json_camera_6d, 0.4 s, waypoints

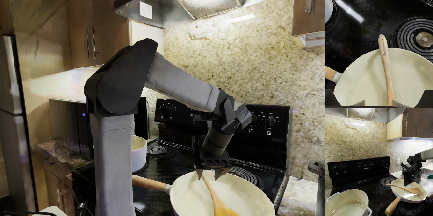R 136 207 548, -7 69 72, 100 4 6, 48. Camera 386, -3 -99 -14
{"arm": {"position": [0.136, 0.207, 0.548], "rotation": [-0.012, -0.723, 0.690, 0.998, 0.037, 0.056], "gripper": 0.048}}

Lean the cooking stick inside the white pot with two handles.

{"arm": {"position": [0.156, 0.210, 0.540], "rotation": [-0.134, -0.734, 0.666, 0.986, -0.034, 0.161], "gripper": 0.048}}
